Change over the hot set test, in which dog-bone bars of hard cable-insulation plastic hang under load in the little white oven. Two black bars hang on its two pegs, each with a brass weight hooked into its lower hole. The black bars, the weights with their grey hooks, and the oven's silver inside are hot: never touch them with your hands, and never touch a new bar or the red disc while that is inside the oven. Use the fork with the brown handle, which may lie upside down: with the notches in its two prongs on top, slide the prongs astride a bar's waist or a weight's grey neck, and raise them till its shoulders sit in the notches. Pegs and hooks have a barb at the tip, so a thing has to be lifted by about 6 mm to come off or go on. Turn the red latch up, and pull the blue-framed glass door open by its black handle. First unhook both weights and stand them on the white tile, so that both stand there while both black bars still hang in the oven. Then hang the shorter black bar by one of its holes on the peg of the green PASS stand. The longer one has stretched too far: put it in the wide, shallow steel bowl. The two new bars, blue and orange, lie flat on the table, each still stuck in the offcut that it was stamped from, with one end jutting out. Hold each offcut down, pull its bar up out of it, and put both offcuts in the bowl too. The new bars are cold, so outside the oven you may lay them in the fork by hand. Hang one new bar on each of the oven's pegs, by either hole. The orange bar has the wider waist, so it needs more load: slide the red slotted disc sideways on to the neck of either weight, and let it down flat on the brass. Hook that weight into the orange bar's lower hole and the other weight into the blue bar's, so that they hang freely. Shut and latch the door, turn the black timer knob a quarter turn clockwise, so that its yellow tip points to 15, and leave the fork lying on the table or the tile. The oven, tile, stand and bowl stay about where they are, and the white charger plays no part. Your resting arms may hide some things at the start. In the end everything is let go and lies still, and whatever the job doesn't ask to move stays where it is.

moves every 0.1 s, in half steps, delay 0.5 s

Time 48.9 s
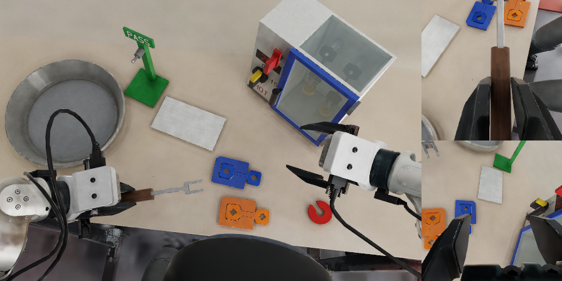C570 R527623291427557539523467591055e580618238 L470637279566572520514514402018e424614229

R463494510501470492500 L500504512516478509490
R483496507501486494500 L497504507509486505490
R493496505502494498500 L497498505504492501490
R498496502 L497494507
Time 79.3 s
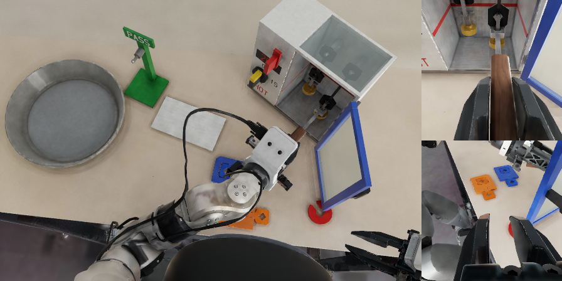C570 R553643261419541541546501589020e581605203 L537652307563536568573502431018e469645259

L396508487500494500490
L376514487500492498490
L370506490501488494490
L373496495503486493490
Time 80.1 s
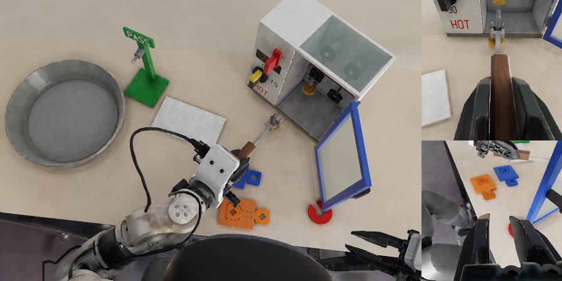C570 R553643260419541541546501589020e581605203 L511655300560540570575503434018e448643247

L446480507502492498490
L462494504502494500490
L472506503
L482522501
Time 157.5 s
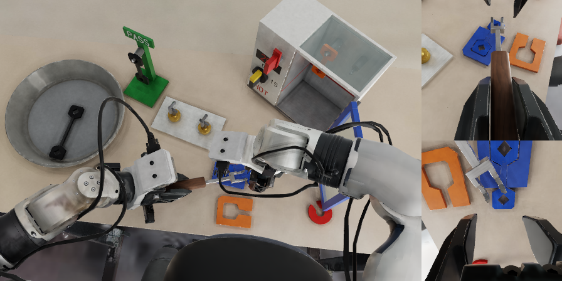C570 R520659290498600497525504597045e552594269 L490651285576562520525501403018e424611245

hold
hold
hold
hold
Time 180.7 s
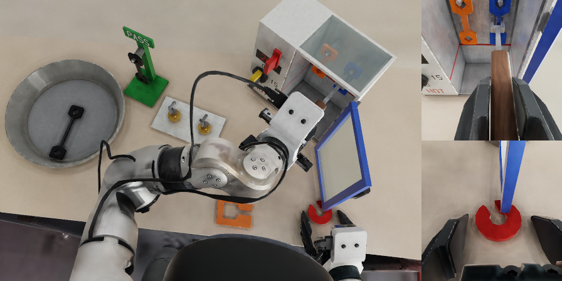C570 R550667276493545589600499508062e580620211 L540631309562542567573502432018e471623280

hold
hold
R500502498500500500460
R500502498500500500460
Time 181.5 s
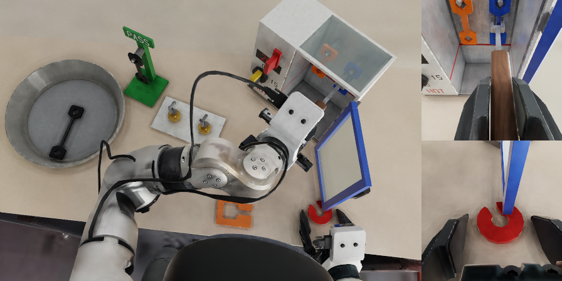C570 R550667276493544590600500508056e580621211 L540631309562542567573502432018e471623280

hold
hold
hold
hold
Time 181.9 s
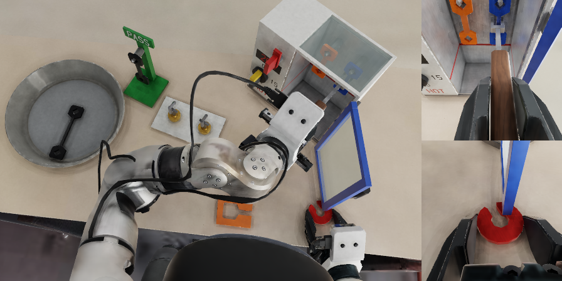C570 R550667276493544590600499508044e580621211 L540631309562542567573502432018e471623280

R501496494 L497500494
R502492487 L492502487
R504492473 L487502482
R503494461 L485500482
R504480463 L478498475
R503466469 L470498467
R497456480506498501490 L451506472
R490450490507496503490 L438510480
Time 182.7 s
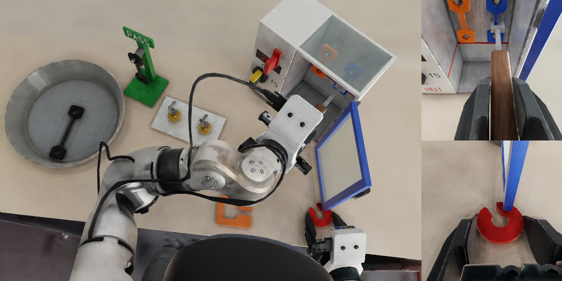C570 R549667275492545589600500509044e580620210 L539631308562542566572501431018e470624280

R458466501507486507490 L400516499
R426478508508476511490 L379516504
R407492528510468510490 L360508514
R404496543509466507490 L363494515507502495490
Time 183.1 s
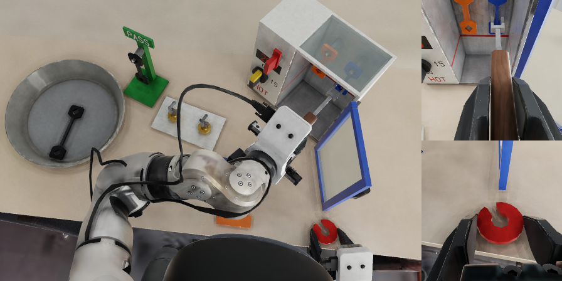C570 R551665267492547588600499509044e581615207 L534632304562542566572501431018e465626278

R409498574511468502490 L359486516509498494490e386444369
R412500592508470499490 L359480516511494494490e416438362
R422502615505474495490 L370476510515492493490
R430506626503480491490e456572599 L376476509517492495490
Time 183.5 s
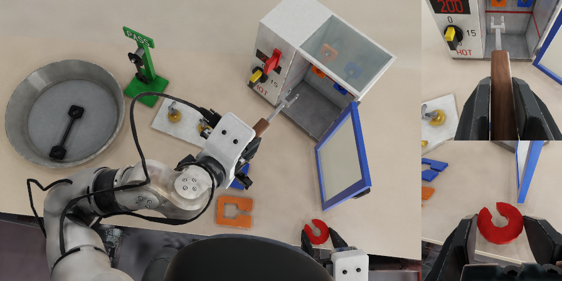C570 R543660267483543588598502518044e581614209 L514637304559545566574501433018e446626269

R431506631498486490490e442560609 L403478504520494497490
R433504631492492489490 L421486501516494501490
R439504606488496492490 L449494497513496504490
R442506579483500495490 L461504495507496503490
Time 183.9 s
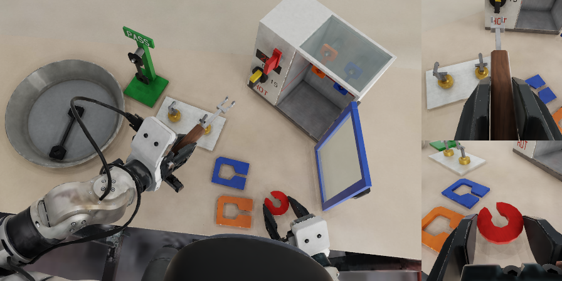C570 R526659281463535586592501539044e578626218 L487642303558548566576497435018e426618246

R458506550489502498490 L479504495
R470500540 L487504498
R488494526 L494504499
R493488519 L494506499
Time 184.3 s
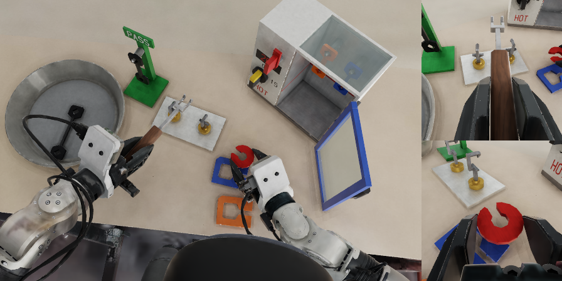C570 R511659303456538581587497549044e568636236 L471641302556543571579499439018e424615229

R494480513507502505490 L494506499
R494478513507502505490 L496506499
R494476513507502505490 L498504498
R496478513507500503490
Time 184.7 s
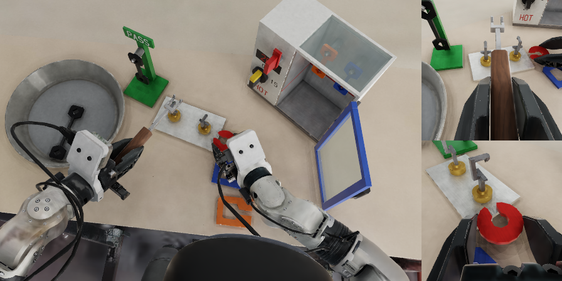C570 R504663310456547577587499550044e560638246 L468641301555541573579501439018e424616226

R498482513505502503490
R497486509
R499492504
R500496502
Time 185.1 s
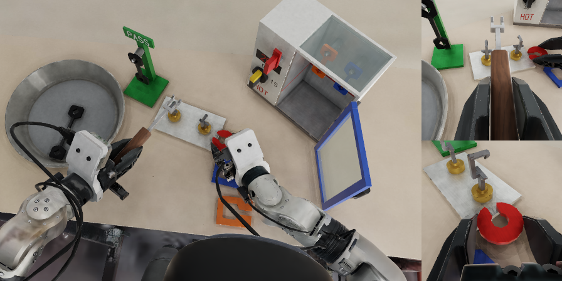C570 R504663310457547577587499549044e560638246 L467641301555541573580501440018e424615226

hold
hold
hold
hold
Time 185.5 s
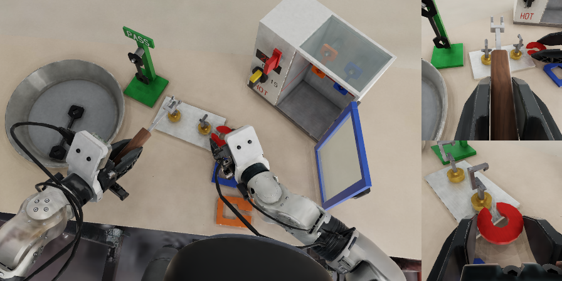C570 R504661312457545578587499549044e559637247 L467642301555541573580501439018e424615226

R489500506502494500490
R478500512502490500490
R474504515500492498490
R476508514
R478508514
R480510514
R489510508
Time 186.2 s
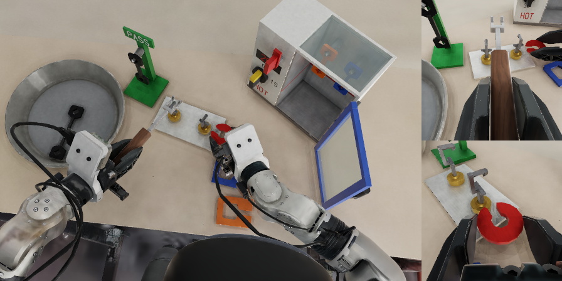C570 R503661312457544579587499549044e559637247 L467642301555541573580501439018e424615226

R491508508
R487506508
R485504509
R491506506
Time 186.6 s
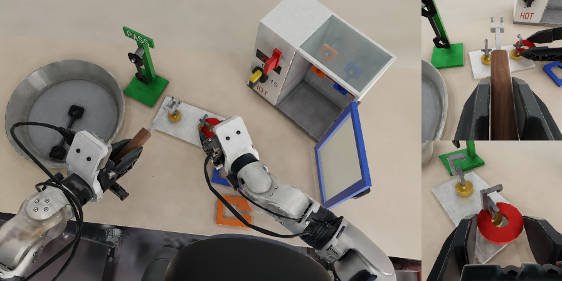C570 R498660315454543577586500552044e555637251 L467642301555541573580501439018e424615226

R498506502
R500504500
hold
hold
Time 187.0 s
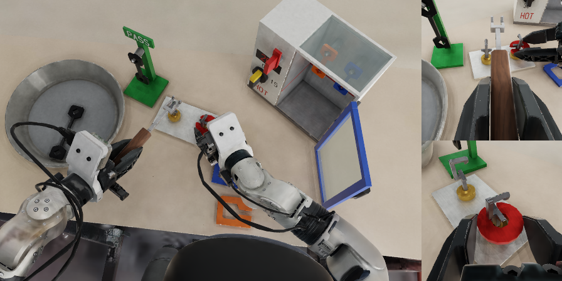C570 R495660317454544577586499551044e552637253 L467642301555541573580501439018e424615226

R500508500
R500512500
R500514500
R498516498
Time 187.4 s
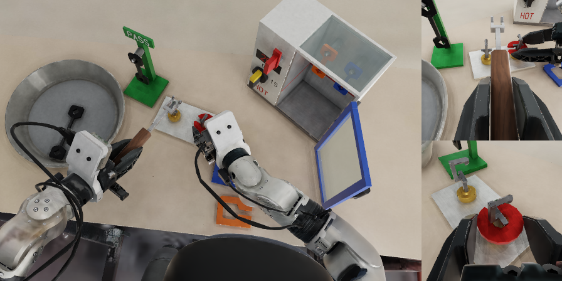C570 R495661318454544577586499551044e551637253 L467642301555541573580501439018e424615226

R500514498
R500508498
R500504498
R500504498
R500506498
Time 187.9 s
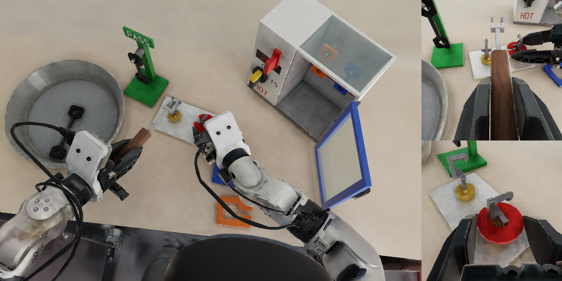C570 R495662318454544577586498552044e551637253 L467642301555541573580501439018e424615226

R500506498
R500504498
hold
R500502498500498500518
R500502498500498500518
R500502498500498500515
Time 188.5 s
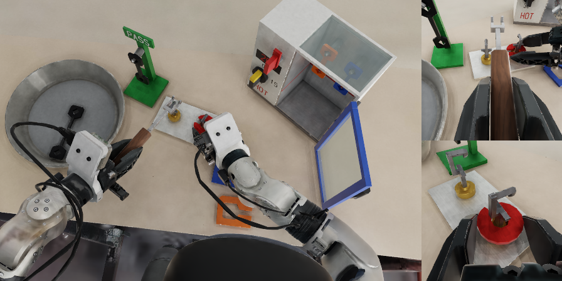C570 R495663318454544577586498552044e551637253 L467642301555541573580501439018e424615226

hold
hold
hold
hold
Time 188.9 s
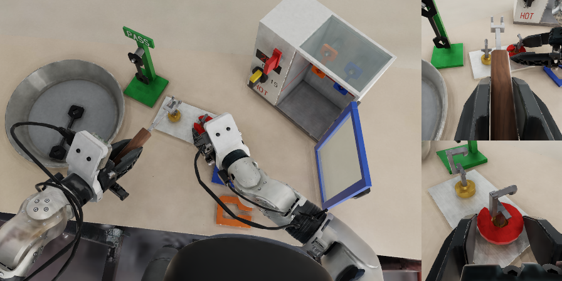C570 R495663318454544577586498552045e551637253 L467642301555541573580501439018e424615226

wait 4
R509482490
R517466479
R522454464499502504500 L507516493500502500490
R523454458497502509500 L516530485500504500490
R539462430496500523492 L526562471500506500490
R555470405494498538492 L532582460500506500490
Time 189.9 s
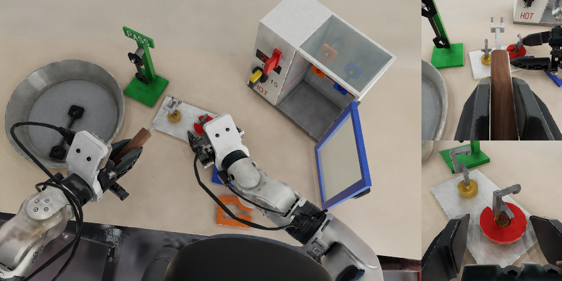C570 R494663317453544577585498553060e551637252 L467642301555541573580501439018e424615226

R563468384497492541489 L528582461500506502490
R556454377503484542492 L527568465500508502490
R558450375508480535489 L526542487500508500490
R560448376511476531493 L527526505
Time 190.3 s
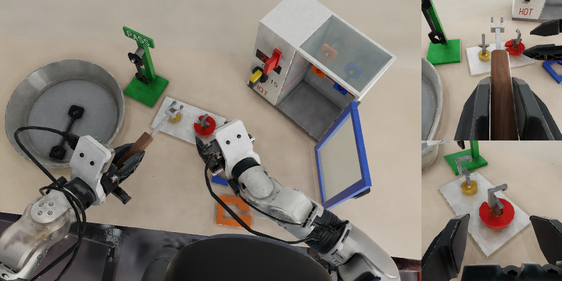C570 R499658311453544577585500552058e559637248 L468645299555542572579501439018e425617224

R565444381516474524489 L522514508
R572444384520472521492e522388413 L512512498
R578442396523472516489e510396441 L505506495
R586444408524474512492 L506500497
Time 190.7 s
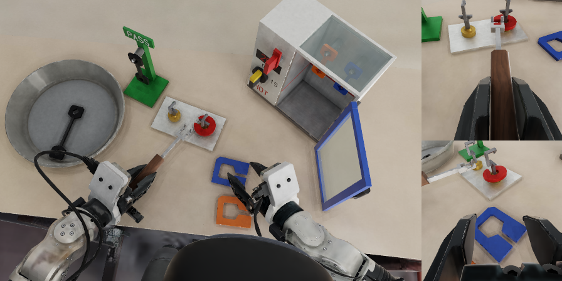C570 R512657293445539573583518553046e572635230 L471657294556542571578501438018e428623221

R586446435525478506490 L506500497
R587452453523484502493 L506500497
R585458477522492498491 L506500497
R586460491520496497493 L504498497
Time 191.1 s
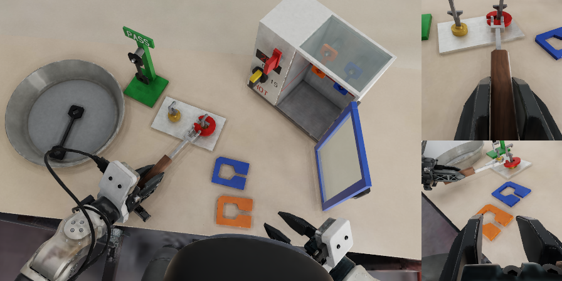C570 R527651267428527564570529565031e581614209 L475660295558542570576501436018e429626223

R584462518517502495492 L502500500
R583462537515508493495
R580462564515514491500
R577460582515518491500
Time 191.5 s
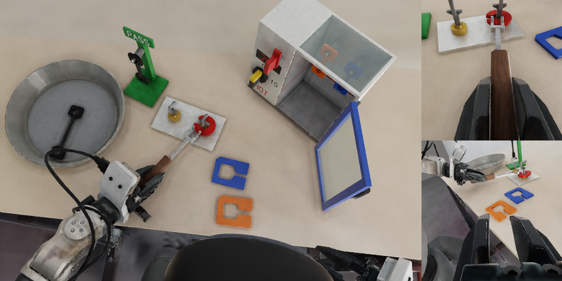C570 R540642255419516556558521579019e582602206 L475660295558542569576500435018e429626223

R562470579509518492500
R552480564505518495500
R538490544501516496492
R530494535499514496492
